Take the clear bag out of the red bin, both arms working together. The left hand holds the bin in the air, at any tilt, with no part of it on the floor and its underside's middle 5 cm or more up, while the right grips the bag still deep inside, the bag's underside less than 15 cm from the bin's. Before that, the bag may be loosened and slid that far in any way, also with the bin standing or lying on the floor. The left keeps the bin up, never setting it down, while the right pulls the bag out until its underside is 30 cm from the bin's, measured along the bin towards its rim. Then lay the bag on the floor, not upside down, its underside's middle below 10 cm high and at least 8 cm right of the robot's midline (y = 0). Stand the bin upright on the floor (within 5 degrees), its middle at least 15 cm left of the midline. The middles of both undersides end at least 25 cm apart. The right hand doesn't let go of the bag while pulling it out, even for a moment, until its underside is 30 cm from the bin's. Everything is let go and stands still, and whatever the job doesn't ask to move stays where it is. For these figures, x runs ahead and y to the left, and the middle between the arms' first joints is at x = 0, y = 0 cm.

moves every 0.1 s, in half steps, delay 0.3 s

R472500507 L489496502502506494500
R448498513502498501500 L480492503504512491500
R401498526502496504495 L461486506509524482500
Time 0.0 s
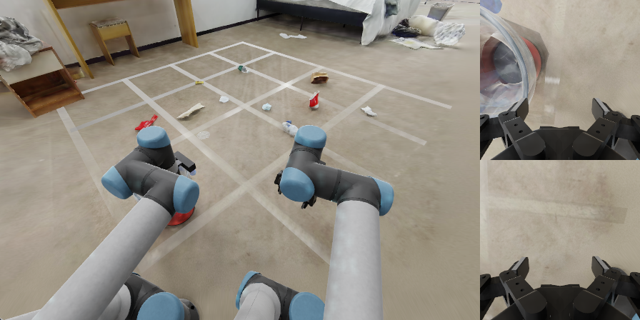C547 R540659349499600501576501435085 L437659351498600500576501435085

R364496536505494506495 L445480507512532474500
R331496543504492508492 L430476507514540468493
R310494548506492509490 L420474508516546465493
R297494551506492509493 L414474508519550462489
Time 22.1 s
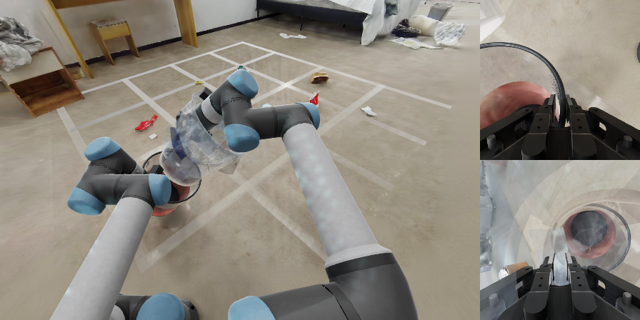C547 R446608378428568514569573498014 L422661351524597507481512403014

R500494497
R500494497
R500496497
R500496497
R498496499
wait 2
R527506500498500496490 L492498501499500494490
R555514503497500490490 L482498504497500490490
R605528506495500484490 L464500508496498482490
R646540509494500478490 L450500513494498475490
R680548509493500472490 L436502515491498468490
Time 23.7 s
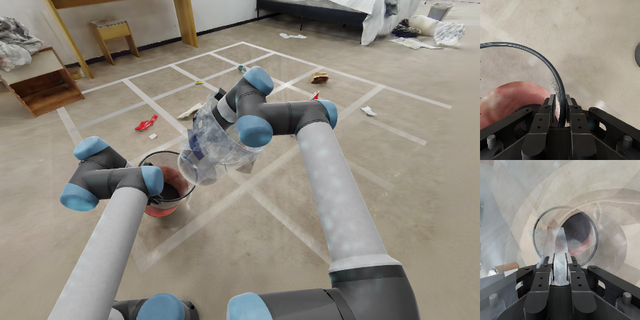C547 R465613379436576512576565496014 L415661353535593504482511402014

R707582507491500466490 L414502521489498457490
R688610505489500467490 L417502521489498457490
R671634505491500468490 L417502521491498458490
R635664503491500471490 L424508518490498463490
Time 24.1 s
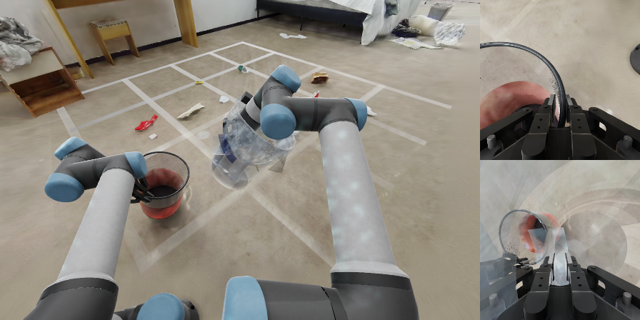C547 R490621381447584510584554494014 L406661355551586500484509402014

R606688502492500474490 L432514517492498467490
R572704501492500477490 L446522512493498472490
R544716498493500480490 L461526509496498479490
R524722498494500481490 L474528505497500488490
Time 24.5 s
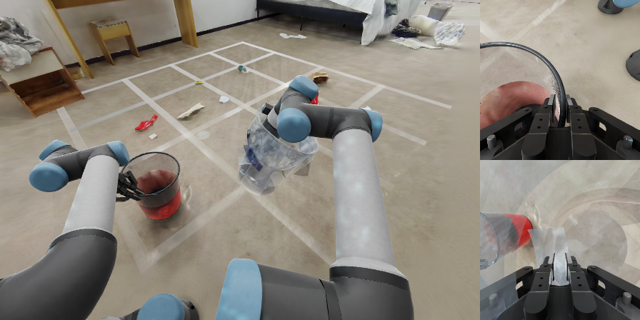C547 R509637382458591507590542492014 L396662357564577497486508401014

R512726497495500484490 L485530504499500492490
R506726495495500484490 L492530501
R504726495495500484490 L497530500
R502698494495500486490 L498530499
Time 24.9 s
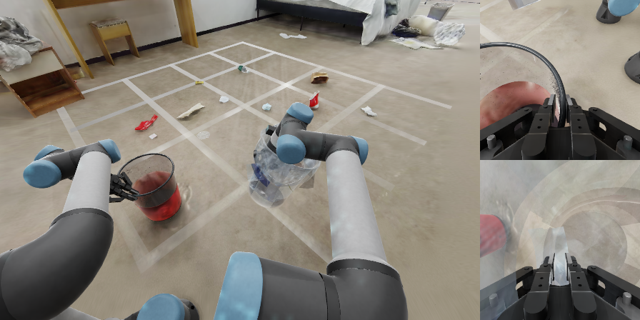C547 R515662382466594505594534491014 L392665359570571495487507401014

R499670494497500490490 L501532498
R499634494498500493490 L501526498
R499606494 L501520498
R499574494 L500512497
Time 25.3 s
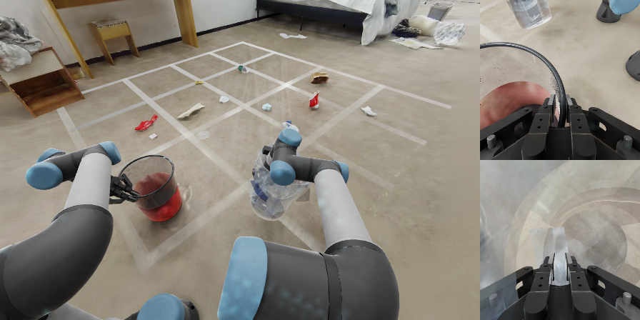C547 R515687382472596503595528490014 L391668359571571495486507401014

R498548496 L500508497
R498528496 L500506497
R498516496 L501504498
R498510496
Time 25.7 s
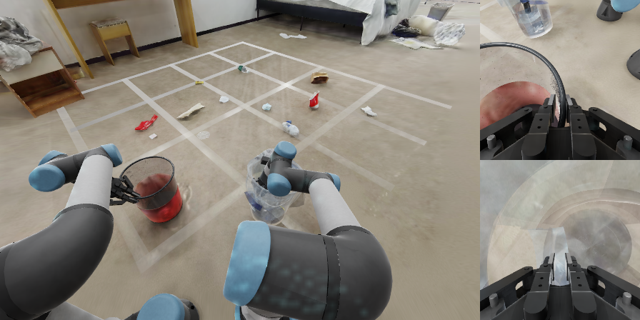C547 R516698382473596503596527490014 L391670359571571495486507401014

R498508496
R498508496
R498508496
R500506497
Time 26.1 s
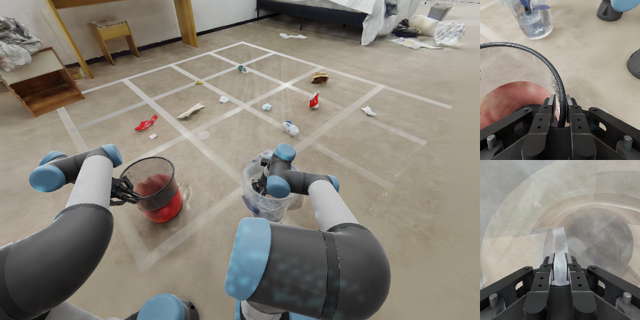C547 R515700382473596503596527490014 L391670359571570496487507401014

R500504497
hold
R500502500500500500536 L501500498500500500538
R500500500500500500536 L501500498500500500538
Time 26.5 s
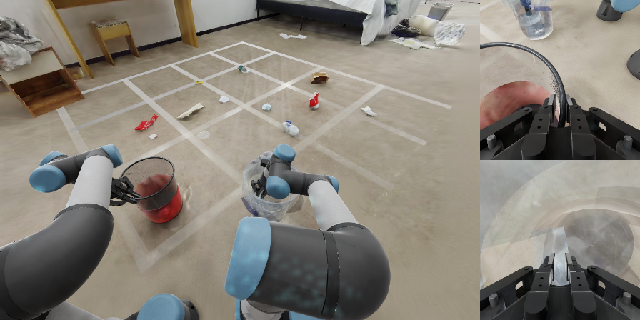C547 R515700381474596503596527490014 L391670359571570495487507401014

R500500500500500500536 L498500499500500500538
R500500500500500500536 L498498499500500500538
R500500500500500500525 L498498499499500502530
R500500500500500500512 L498498499499500502515
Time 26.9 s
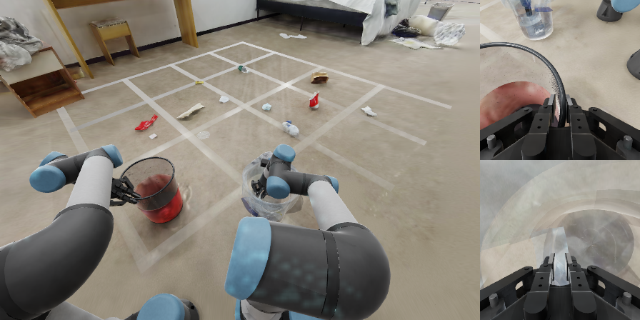C547 R515700381474596503596527490024 L391671359571570495487507401021

hold
hold
hold
hold
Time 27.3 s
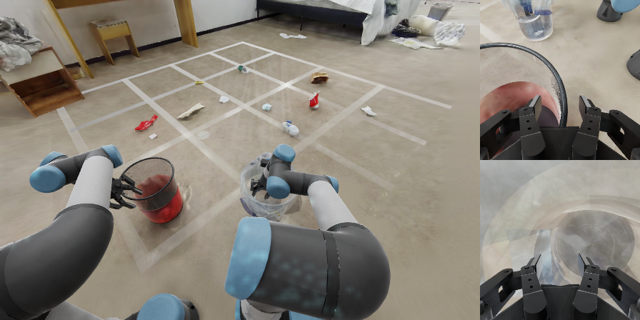C547 R515700381474596503596527490049 L391671359571570495487507401051

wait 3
R500476500 L483482502
R500450500 L466464502
R500414500 L439436502501500498507
R502384501 L414414501501500498507
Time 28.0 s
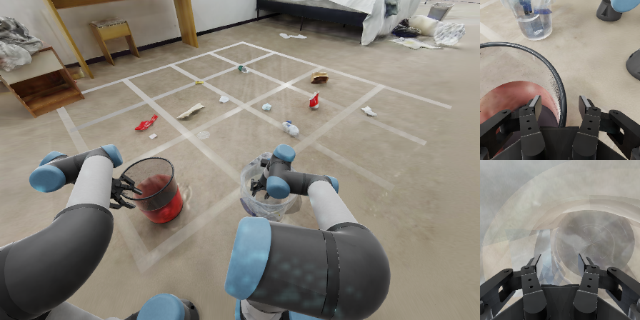C547 R515700381474596503596527490049 L391670359571571495487506401051

R504358501 L404394491500500497509
R509340502 L400380483498500499509
R516322499 L411384476
R523310500 L424394471
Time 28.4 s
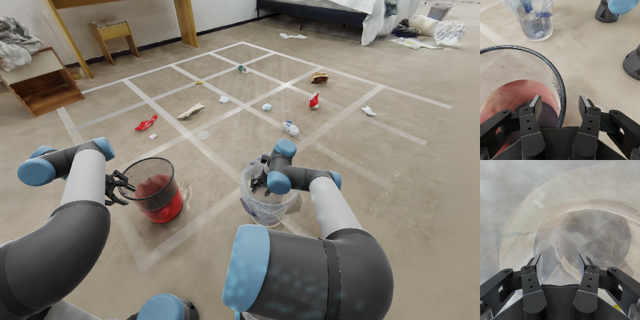C547 R515691381473596502596527490049 L384662359571571495486507401056

R530302497 L445424477
R532298497 L465454484
R532318497 L480476490
R528340496 L489492494
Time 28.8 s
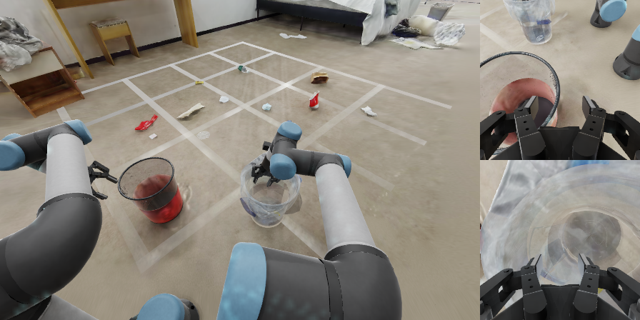C547 R517670381473596502596527490049 L374648356571571495486506401060

R521386496 L494500498
R514426498 L496504499
R508456499 L496504499
R506476499 L497504500
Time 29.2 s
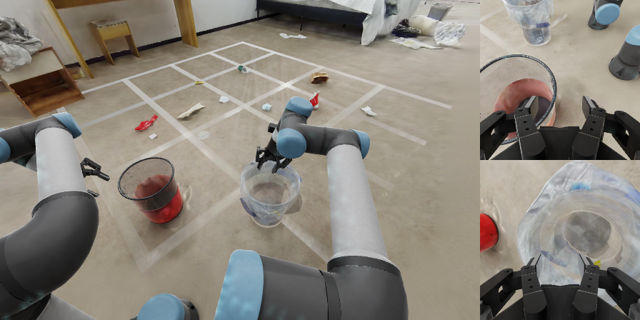C547 R520650381473596502596527490049 L372644355571571495486506401060

R503486500 L497504500
R503490500 L497504500
R503492500 L497504500
R503492500 L497504500
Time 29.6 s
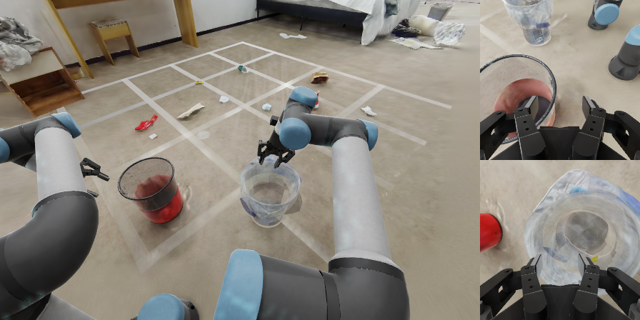C547 R521645381473596502596527490049 L371644355571571495486506401060

R503492500
R503494500
R501494498
hold
hold
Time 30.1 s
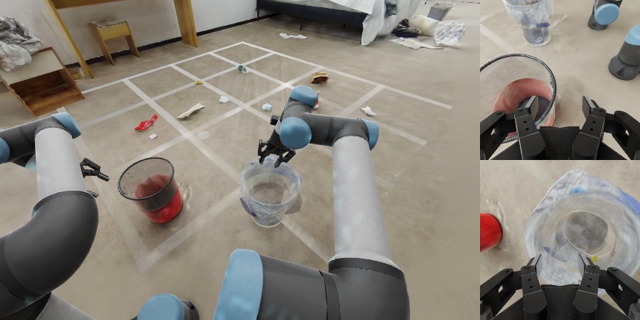C547 R521645381473596502596527490049 L371645355571570495487506401060

hold
hold
hold
hold
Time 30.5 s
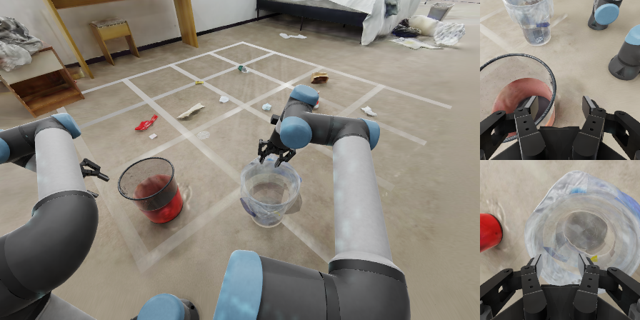C547 R522644381474596503596527490049 L371645355571570495487506401060

hold
hold
hold
hold
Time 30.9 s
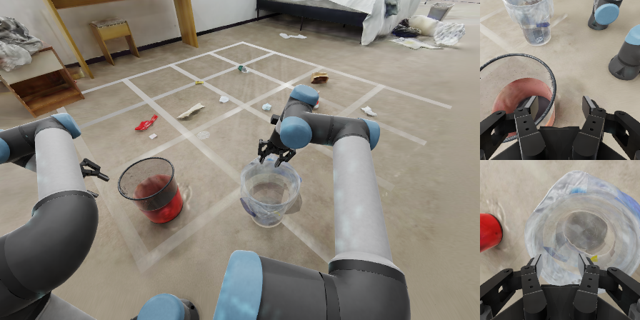C547 R522644381474596503596527490049 L371645355571570495487506401060

hold
hold
hold
hold
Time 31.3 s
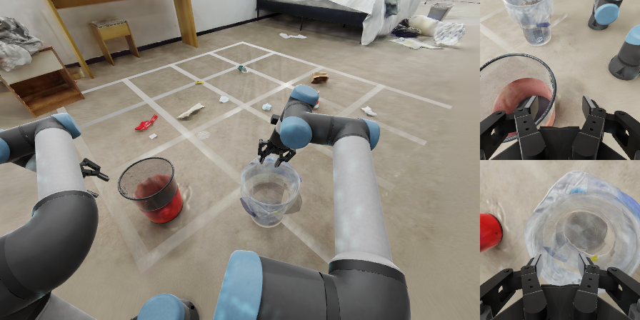C547 R522644381474596503596527490049 L371645355571570495487506401060

hold
hold
hold
hold
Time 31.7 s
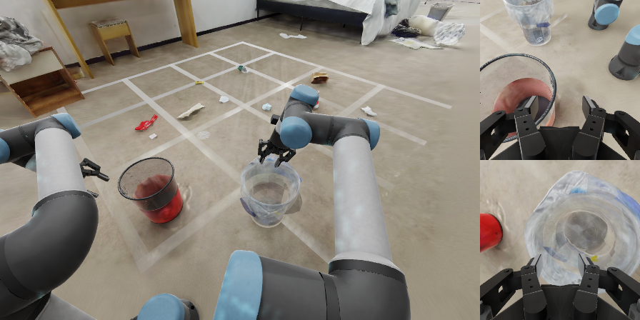C547 R522644381474596503596527490049 L371645355571570495487506401060

done
